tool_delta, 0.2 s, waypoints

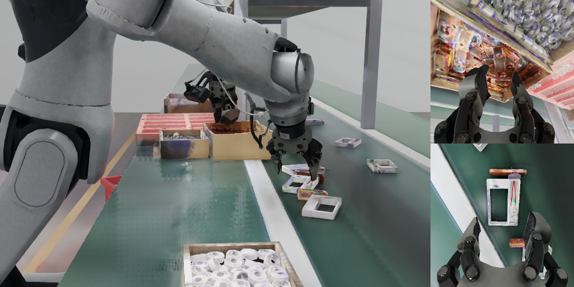R 174 272 1072, 21 87 45, 92 -2 -38, 76. L 23 218 1440, 6 99 10, -66 -3 75, 33. Camera 309, 0 19 98, 100 0 0

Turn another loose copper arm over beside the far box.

R500501473493504496501 L496498498500498500501
